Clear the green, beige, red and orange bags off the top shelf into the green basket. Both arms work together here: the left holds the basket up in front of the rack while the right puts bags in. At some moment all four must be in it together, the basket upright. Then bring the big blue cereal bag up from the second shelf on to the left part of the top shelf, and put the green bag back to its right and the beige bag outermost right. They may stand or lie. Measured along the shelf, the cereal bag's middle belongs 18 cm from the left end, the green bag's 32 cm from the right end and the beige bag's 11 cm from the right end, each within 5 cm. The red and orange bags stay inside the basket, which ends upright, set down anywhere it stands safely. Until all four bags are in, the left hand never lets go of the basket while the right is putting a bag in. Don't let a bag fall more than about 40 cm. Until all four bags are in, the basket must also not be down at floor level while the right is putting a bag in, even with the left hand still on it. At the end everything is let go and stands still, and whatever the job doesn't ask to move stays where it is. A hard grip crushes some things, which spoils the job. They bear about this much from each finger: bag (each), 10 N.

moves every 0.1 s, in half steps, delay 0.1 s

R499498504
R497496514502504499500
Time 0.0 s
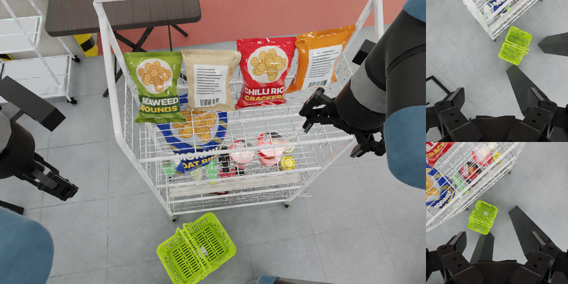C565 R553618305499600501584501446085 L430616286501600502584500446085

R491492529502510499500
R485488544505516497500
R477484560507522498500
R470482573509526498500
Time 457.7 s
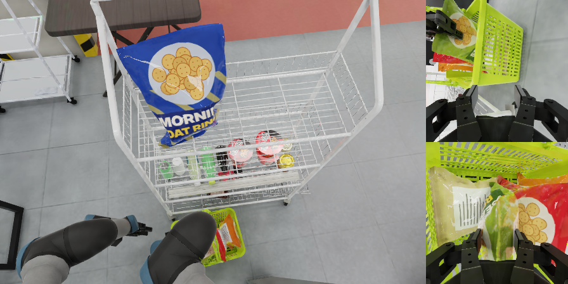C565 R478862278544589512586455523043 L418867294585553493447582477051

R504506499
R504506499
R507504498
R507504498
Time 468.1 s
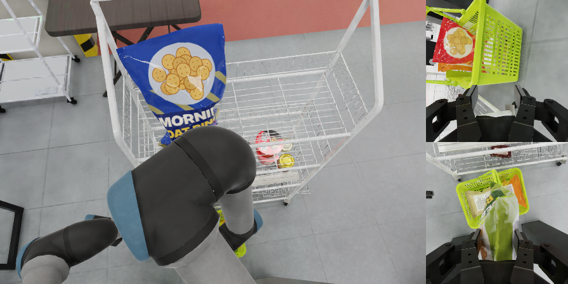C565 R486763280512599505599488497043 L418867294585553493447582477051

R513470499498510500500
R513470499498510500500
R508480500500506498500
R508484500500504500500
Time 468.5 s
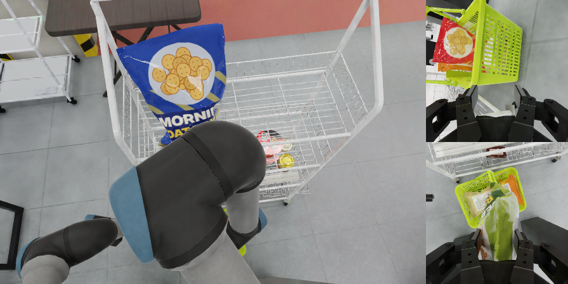C565 R488758280512599504599488492043 L418867294585553493447582477051

R508484500500504500500
R506486499
R502494499
hold
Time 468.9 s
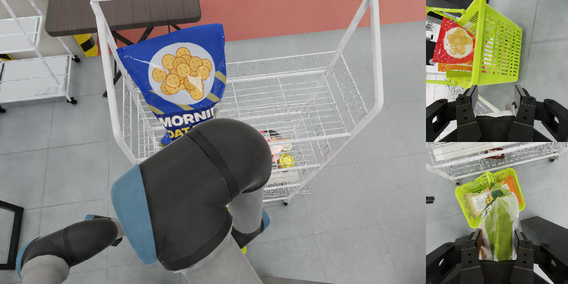C565 R489755281512599504599488490043 L418867294585553493447582477051

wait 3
R506492501500504500500
R510484502500506500500
R516476504500508500500
R515474506500508500500
R517472506500510500500
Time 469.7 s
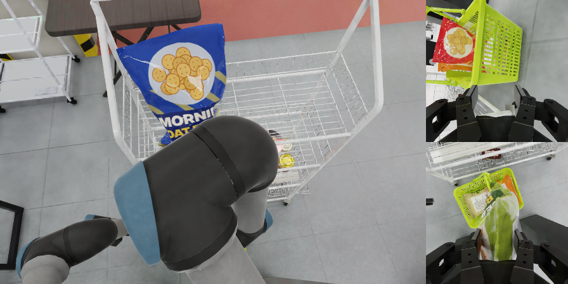C565 R491752281513599504598488486043 L418867294585553493447582477051

R515472506500510500500
R517472506500510500500
R515472506500510500500
R517472506500510500500
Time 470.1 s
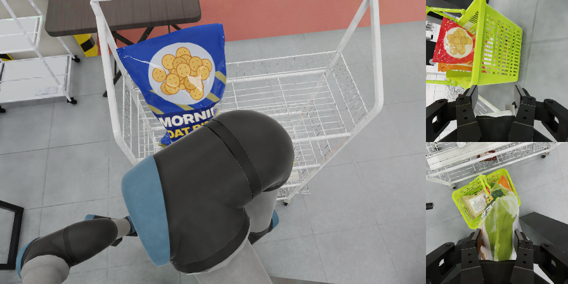C565 R494747282513599503597488480043 L418867294585553493447582477051

R515472506500508500500
R517472508500508500500
R515472508500510500500
R517472506500510500500
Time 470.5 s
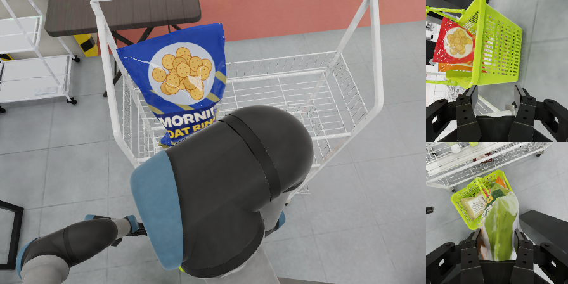C565 R497742283513599502596488475043 L418867294585553493447582477051

R515476506500508500500
R515476506500508500500
R513476505500510500500
R515472506500510500500
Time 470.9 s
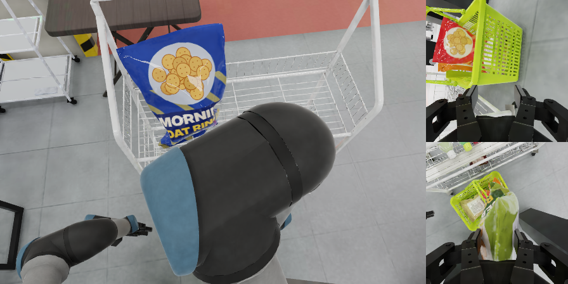C565 R499737284513599501594488469043 L418867294585553493447582477051

R517472506500510500500
R517472506500508500500
R517472506500510500500
R513476505500508500500
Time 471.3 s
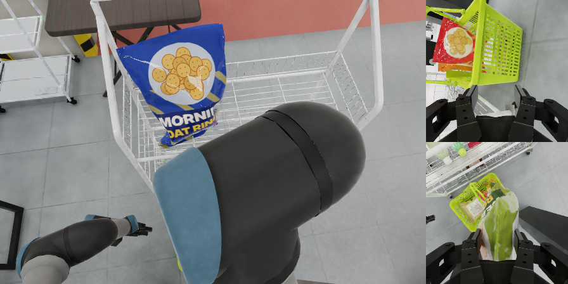C565 R502732285514599501592488464043 L418867294585553493447582477051

R513476505500508500500
R513476505500508500500
R517472506500510500500
R517472506500510500500
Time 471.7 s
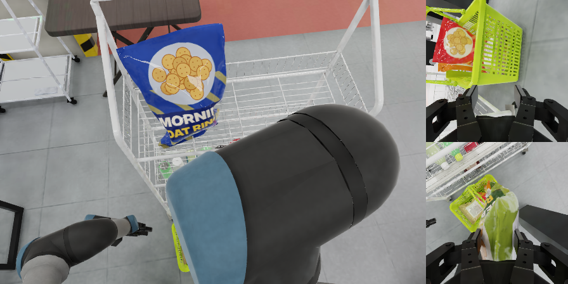C565 R505727286514599500590488459043 L418867294585553493447582477051

R517472506500510502500
R515472506500510502500
R515476506500508500500
R513476505500508500500
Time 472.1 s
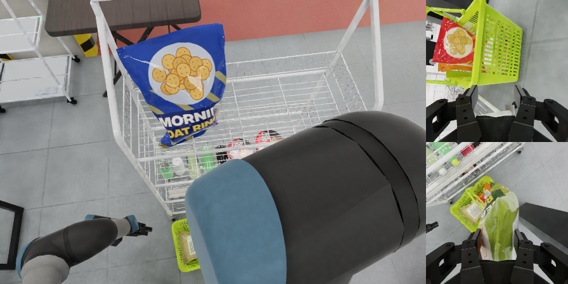C565 R508722287513599499587488453043 L418867294585553493447582477051

R515476506500508500500
R515472506500510500500
R517472506500510500500
R517472506500510500500
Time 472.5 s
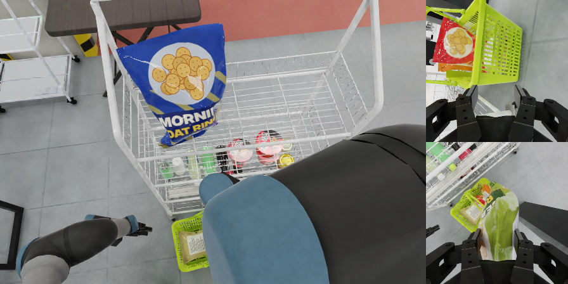C565 R511718288513599498585488449043 L418867294585553493447582477051

R517472506500510500500
R513476505500508500500
R513476505500508500500
R515476506500508500500
